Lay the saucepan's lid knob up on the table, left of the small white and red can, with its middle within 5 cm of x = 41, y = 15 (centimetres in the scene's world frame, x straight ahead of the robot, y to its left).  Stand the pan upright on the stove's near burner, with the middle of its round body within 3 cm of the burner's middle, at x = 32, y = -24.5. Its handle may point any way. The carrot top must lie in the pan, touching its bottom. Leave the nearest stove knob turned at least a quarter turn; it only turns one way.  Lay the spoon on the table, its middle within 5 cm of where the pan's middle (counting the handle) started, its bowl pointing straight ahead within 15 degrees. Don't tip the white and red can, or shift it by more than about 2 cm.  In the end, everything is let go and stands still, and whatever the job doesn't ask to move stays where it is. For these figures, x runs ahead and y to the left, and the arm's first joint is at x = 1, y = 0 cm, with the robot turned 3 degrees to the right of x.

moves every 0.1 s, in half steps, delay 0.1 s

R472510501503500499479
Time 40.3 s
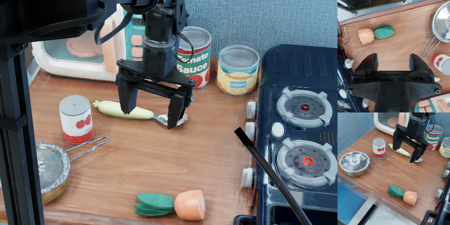C541 R493616378490599486409497540052

R449524495504500495479
R432530496506496494488
R427526499508494494500
R429524499508496496500
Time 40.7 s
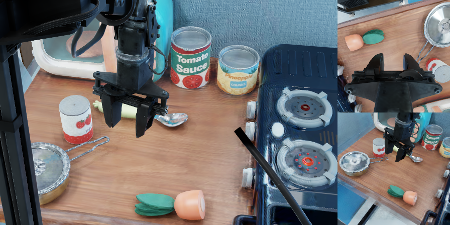C541 R482621378493599488409499542031

R456516498503494497500
R456516498503496497500
R445522500508500496500
R430528495506494496500
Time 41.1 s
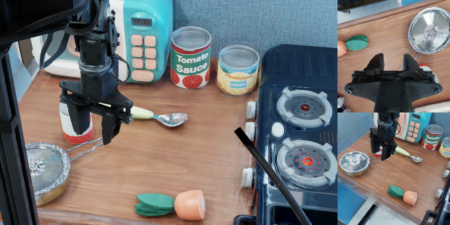C541 R472625379495600492410499543031

R455518495503494497500
R461518497503494497500
R460522499505498497500
R459524497503496497500
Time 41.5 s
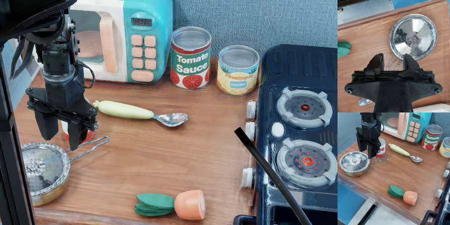C541 R462628379496600496410498543031

R467524493501494496500
R474520495501496496500
R485516495
R491514497
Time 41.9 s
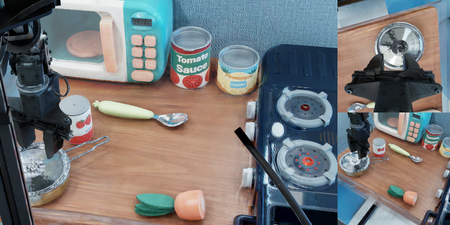C541 R455631379496600497410498543031

R494516498503496497500
R494518498504496495500
R495518496502498494500
R495518496
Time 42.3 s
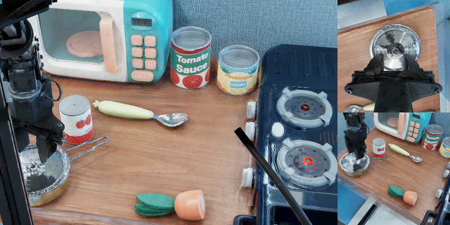C541 R453633379497600498410498543031

R497516497503496497500
R501512498
R503506497
R505506497
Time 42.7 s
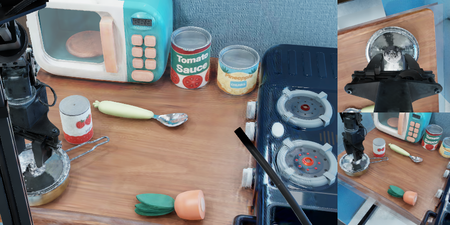C541 R452634379497600499410498543031

R505506497
R505504497
R505504497
R505506497
R505506497
R505504497
R505504497
R505504497
R505506497
R505506497
R503504499
R503502499
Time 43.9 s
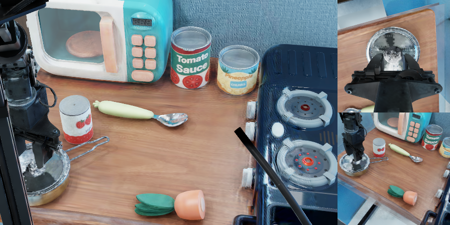C541 R452635379498600499409498542031

R504502499
R504502499
R504502499
R504502499
R504502499
R504502499
R504502499
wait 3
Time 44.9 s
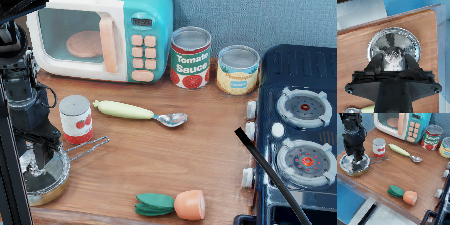C541 R453635378498600499409499542031

R500510500
R500516500
R499520497
R499516497
R500514500
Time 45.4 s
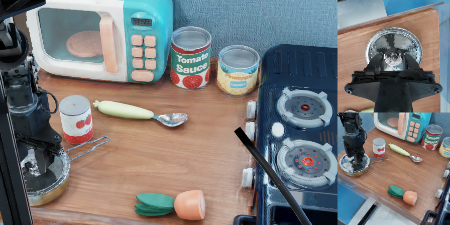C541 R453638379498600500409498542031

R500514500
R499516497
R501514498
R499510497
